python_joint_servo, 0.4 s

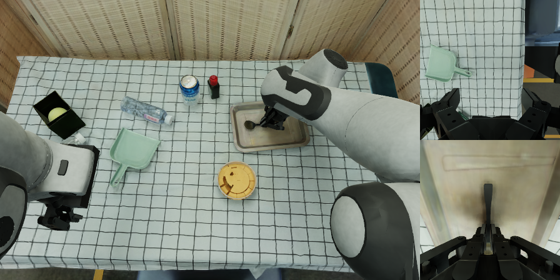R joints -6 44 9 -97 19 136 22, 661 -171 27, -5 34 -94, -99 -16 -1, 6. L joints 0 -41 -1 -153 -1 113 45, 337 246 315, 2 -1 -100, -100 0 -2, 85. Camera 233 -17 858, 39 3 -92, 6 -100 -1
right.servo_j([-0.111, 0.760, 0.159, -1.687, 0.336, 2.366, 0.389])
right.gripper.move(0.006)
left.servo_j([-0.001, -0.708, -0.009, -2.663, -0.013, 1.972, 0.786])
left.gripper.move(0.085)

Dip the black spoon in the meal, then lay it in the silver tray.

right.servo_j([-0.111, 0.754, 0.158, -1.695, 0.338, 2.366, 0.387])
right.gripper.move(0.046)
